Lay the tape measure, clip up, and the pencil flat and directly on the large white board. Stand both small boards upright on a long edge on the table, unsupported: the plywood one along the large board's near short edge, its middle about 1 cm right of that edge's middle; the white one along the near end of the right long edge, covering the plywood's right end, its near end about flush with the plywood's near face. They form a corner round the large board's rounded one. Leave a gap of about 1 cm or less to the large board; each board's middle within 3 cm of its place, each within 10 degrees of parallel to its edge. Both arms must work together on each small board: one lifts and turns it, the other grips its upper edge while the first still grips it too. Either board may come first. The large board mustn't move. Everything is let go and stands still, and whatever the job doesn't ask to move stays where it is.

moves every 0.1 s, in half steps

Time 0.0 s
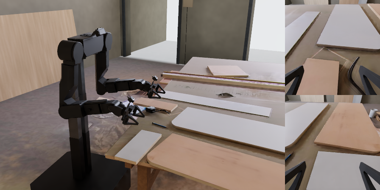C520 R498680631587535466463502407099e384680664 L538682737587536465462502408099e430680792

R513512482506502515500 L486504497508510510500
R527522464513504529500 L473510495515522518500
R545514449514504531500 L469500497515528518500
R545512438512506532500 L469500503517526517500
R537524441513506536500 L469502497519526516495
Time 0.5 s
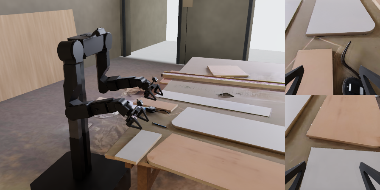C520 R504685623574561470461503408099e396679657 L530686735571555456445504417098e433678799

R535532446516506537500 L467502493518528519495
R536528443515506535493 L470498494517528517493
R538528443515506535493 L474496499518526514500
R524520461509504522495 L485496499510516509500
R521518466507504519500 L487496499509514507500
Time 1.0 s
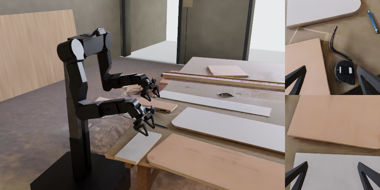C520 R511691613554580476457502410092e413674646 L523688733552570451429503429091e440675806

R515526471511502524500 L480500497511518511500
R523522464511504524500 L482498498512518510500
R521502471505502513500 L494496502508510503500
R514506482504502511500 L496496500503508503500
R509514484505502513500 L490502502507510506500
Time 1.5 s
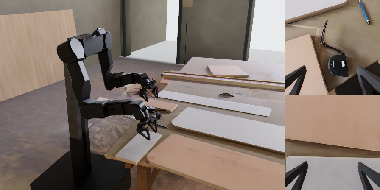C520 R514694608542589481455502411092e420670642 L519689732541577451422501438091e444674808

R510514481505500513500 L493500503508510505500
R514504480502500512500 L495498504506508504500
R513504482504502511500 L493500503504508505500
R512506487504502511500 L493502503506508504500
R511506485504500509500 L495502504506508504500
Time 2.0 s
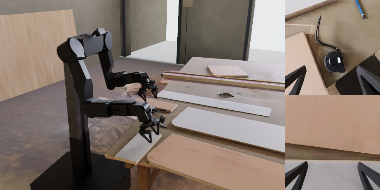C520 R516696606534593484454502411092e425666639 L517689731534580451418500443091e447672809

R508504488503500507500e515482477 L497502503505504502500e523484521
R505502490e508486482 L501504508e519486521
R501500491 L501502508
R503498497 L501498504
R505496496
R505496496
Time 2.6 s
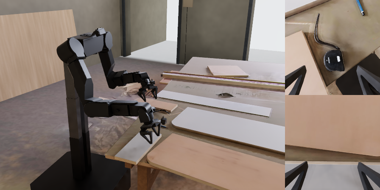C520 R516697604531594485454501411092e427664636 L516689732533582453417500444091e449671811

R503496497
R501498497
R499502498
hold
hold
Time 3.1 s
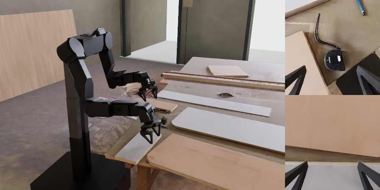C520 R516697604531594485454501411092e427664636 L517689732533582453417501444091e450671811

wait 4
R501528502 L503526492500500500493
R501550502 L506548487498500501493
R495564504 L504562488
R493548509 L499544492
R494530513 L495536487
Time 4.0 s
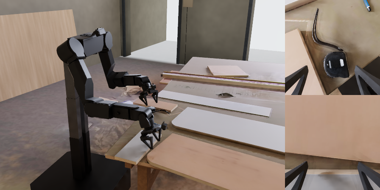C520 R517704603532594484453501412092e427664636 L518696731533581452417501444084e450671811

R498516511 L497532486
R498514511 L497536486
R496514512 L495532487
R498512511 L498526488
R497512510 L498522490
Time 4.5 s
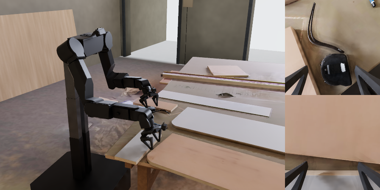C520 R517705602532594484453501412092e427664636 L519702729533581452417501444084e449672809

R498514511 L498520490
R498512511 L498516488
R497510508 L496514489
R497510508 L498514488
R497510508 L496512491
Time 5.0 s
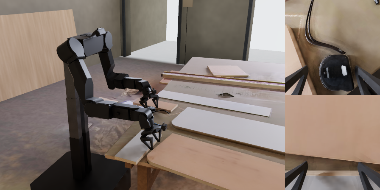C520 R517705602532594484453501412092e427664636 L519705729533582452417501444084e449672809

R497510508 L496508491
R497510508 L496504491
R497510508 L496504491
R497510508 L496504491
R497510508 L496504491
R497510508 L497502493
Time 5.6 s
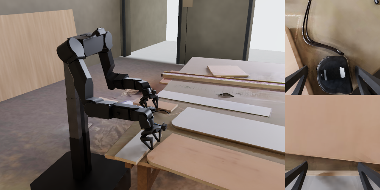C520 R517705602532594484453501412092e427664636 L519705728532582452417500444084e449672808

R497510508
R497510508
R497510508
R497510508 L500502500501500502460
R497510508 L500500500501500502460
R497510508 L500500500500500500460
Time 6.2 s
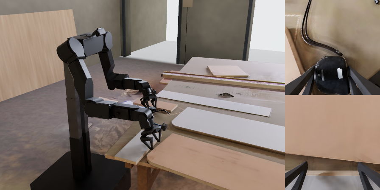C520 R517705602532594484453501412092e427664636 L519706728532582452417500444056e449673808

R497510508 L500500500500500500460
R497510508 L498500501500500500460
R497510508 L498500501500500500460
R493514509 L502470499
R489518511 L506440498
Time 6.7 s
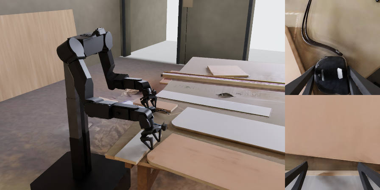C520 R517705602532594484453501412092e427664636 L518705728530584454417499444056e450673807

R485522512 L512416493
R486522514 L519426493495498491490
R478522515501502502500 L546448491495494493490
R468524517 L564468489499494496490
R467520519501504502500 L584466479497494497490
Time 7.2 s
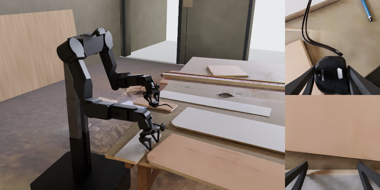C520 R515706603532593483452500412092e425665637 L526693725533582454418501443056e457672804

R474518516 L555478488497494499490
R469518520 L549494488
R461520521503504501500 L557506487499494503490e547486482
R452524525503506501500 L581502482500492500490e565480473
R461524521 L559494486
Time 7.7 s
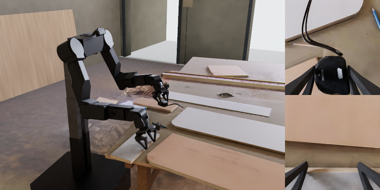C520 R510706604533593481450500413092e420668639 L541691721535582454421500439056e469669798

R460524524505502502500 L551502489500496500490
R454526526506504504500 L558506484
R446526527504506505500 L575504478501494502490
R456528525504504505500 L561494486500494500490
R456528525504502505500e461514510 L554500486500496500490
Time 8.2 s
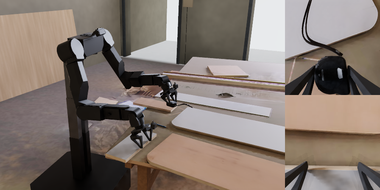C520 R504705606533592480447500415092e414671641 L554691717536582455423500437056e480664791

R450530527507504506500e457514512 L558506484500496500490
R443530530505504507500 L575506482503494501490
R452532525505502507500 L556496485
R449534524505502507500 L554500486500496500490
R444534521505504507500 L561508486500496500490
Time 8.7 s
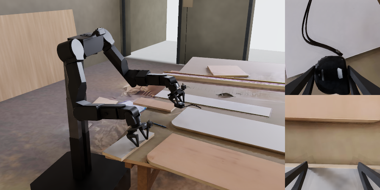C520 R499704609533592479445501416092e409673643 L568692713538581456425500434056e489658784

R438534523505506507500 L569512485501494502490
R446536521505504509500 L555502488
R457536516505502509500 L536516493
R464538513505502509500 L526530495503498501490
R468538512505502509500e476502498 L523534498
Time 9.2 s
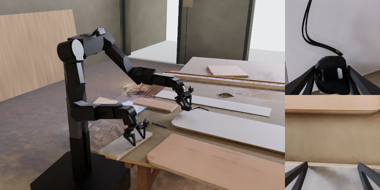C520 R495704610534592479444501417092e405674644 L579696710539581457426500432056e497651778

R468538512505502509500e477500496 L520522497
R468538512504500511500 L518512497
R468538512506502511500 L516508498
R468538512505502509500 L514508497
R468538512505502509500 L514508497
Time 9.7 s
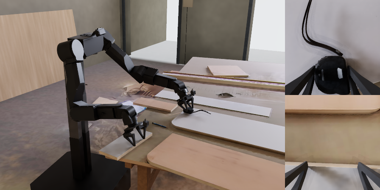C520 R495704610534592478444501417092e405674643 L582700710539582458427500432056e501647774

R468538512505500509500 L511504496
R468538512506500511500 L509502496
R468538512506502511500 L509502496
R468538512505502509500e479500495 L508502499
R468538512505502509500e477500496
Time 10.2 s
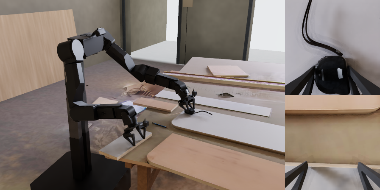C520 R495704610534592479443502418092e404673642 L584701709539582458427500432056e502645773

R469538514504498511500
R471538513504500511500
R471538513505500509500
R471536513505500509500
R470536511505502509500
R471536513505502509500
R471538513506500511500 L498502501501498502533
R471538513505500509500 L498502501501498502533
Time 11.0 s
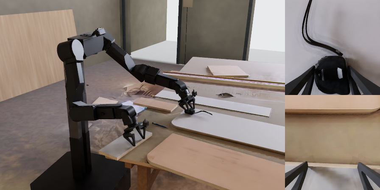C520 R495704610534592479444501417092e404673641 L584701709539582458427500432068e503645772

R471536513505502509500 L499500498500500500530
R471536513505502509500 L499500498500500500510
R471538513505502509500
R471536513505500509500
R471536513505500509500
R483524506505504509500 L496470506
R496510500505506509500 L491440510
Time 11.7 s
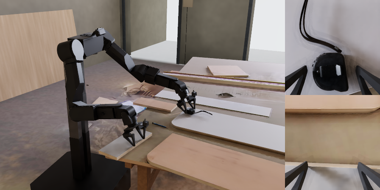C520 R495704610532592479443502418092e405673641 L582700709537584460426500433087e502646773

R508498493505506509500 L495412508493500494500
R512496493502504506500 L507430519495498491500
R517502494 L487466505495496493500
R517510494 L455496483497494497500
R516516492e511490485 L432510466
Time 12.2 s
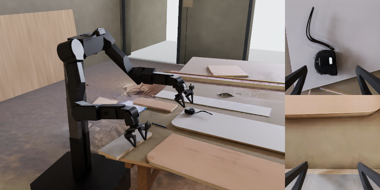C520 R497705608529594480441501420092e408671639 L577691708540583460429501430087e496652776

R510510498e507492485 L450502465
R503508497 L460486462494500496493
R500510494 L458482467496494495493
R499514498 L433492453494498496495
R498510501 L447502462
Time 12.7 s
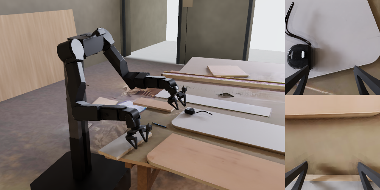C520 R498708607528594479441500419092e409671638 L564692699542581459430500428080e487661773

R499504503 L454496468497500499486
R498504505 L454490470499496496485
R496504506 L435492452496498495492
R496504506e492496490 L444504459
R491502510e486498490 L449502466496502500486
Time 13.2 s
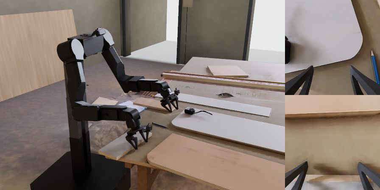C520 R498708608528594480441501420092e409670637 L553692692544580460432500427062e479667768

R483500506 L453496471497496497486
R479500508 L435500458497496497491
R482500509 L444504459
R480502510 L449504466496502501489
R478504510 L453506473497496499489
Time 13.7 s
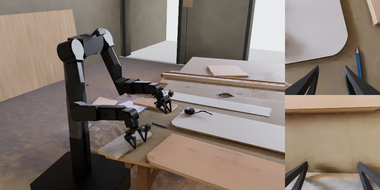C520 R496708609529594480441501419092e407670637 L543693685547579461435501424041e472671764

R475504512 L440510465497498499493
R478506509e476500492 L443512462e477510491
R478508509e477498490 L462506474497500499500e491504499
R477508507 L477504485
R481508512 L474508488
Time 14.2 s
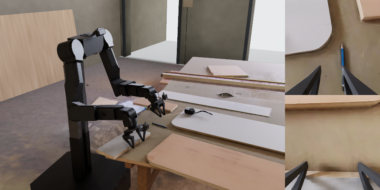C520 R494707609529593479441501420092e404670636 L533696678548579461436500423037e468673761

R481508512 L475512490499498498500
R483510511 L473508485
R483510511 L477504485e503498503
R483510511 L484502491e512496508
R483510511e481496490 L485504493
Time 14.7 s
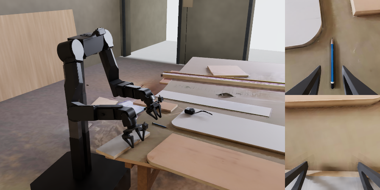C520 R493707610530593479440501420092e403670636 L527698674547579460437499423037e465673760

R482510509e482494487 L499502503
R482512509 L496504501
R485512510 L497504503
R485512510 L498502505e508498510
R485512510 L498502507e509498512
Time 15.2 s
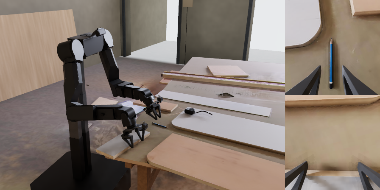C520 R492707610530593479441501420092e402669634 L526698673548578460437500422037e466673760

R485512510 L500502506
R488510509 L508500510
R492510507 L508500510
R491510505 L505498507
R491510505 L503496503
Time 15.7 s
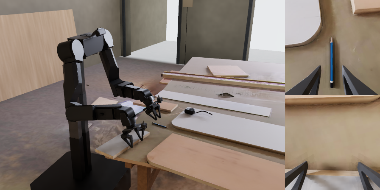C520 R492707610530593479441501419092e401670634 L526699674548578461437500423037e466673761

R491510505 L502496499
R491510505
R491510505
R493510505
R493510505
R493510505
R502482499 L507516495
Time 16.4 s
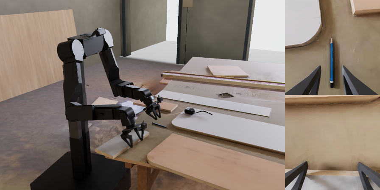C520 R491707611529594480441501419092e401669633 L526698674549577460437500423037e467673761

R509452495 L512532491
R520430486 L512544491
R514432480484488487500 L508552488
R505436479471478479500e460478462 L509552484
R478456487468476482500e435478463 L504538483e518488487
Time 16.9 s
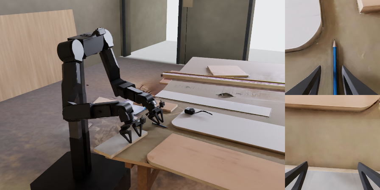C520 R488700609532591474448495415092e396667629 L530707672550577460437500422037e468672759

R464474496469474486500 L499524487e519490493
R470470501470472483500 L499510492
R476462498470472483500 L501512504
R474460493468474484500 L500512506
R474462495468474484500 L498512505
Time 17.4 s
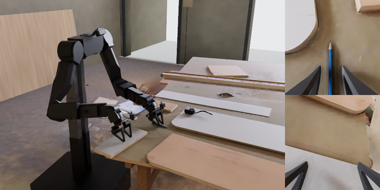C520 R478698609547580462466477409092e378662624 L530707670549577459436500423037e471671758

R472466500470474483495 L500510504
R472468500470474483495 L499508503e515494507
R471468498471474485493 L499504503e518492508
R473468497471474485500
R473468497468474484494
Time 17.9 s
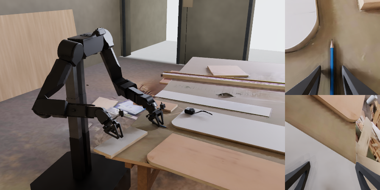C520 R469695608564563457483457411083e362653621 L530708671549578460437500423037e473670759

R472472500469474486500
R470474501472474487494 L497500497
R473472497471474485500
R471474498471474485493 Le515492505
R471478498471474485495 Le515492505
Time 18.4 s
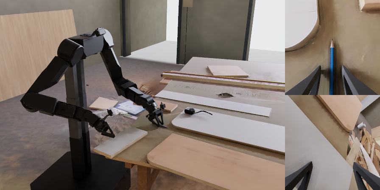C520 R459693610580546461497438422073e350643618 L530708671549578460437499422037e473669759

R469482492470476488494
R469486486470478488500
R466494483470478490494
R463498482470478490495
R463500482469478491493
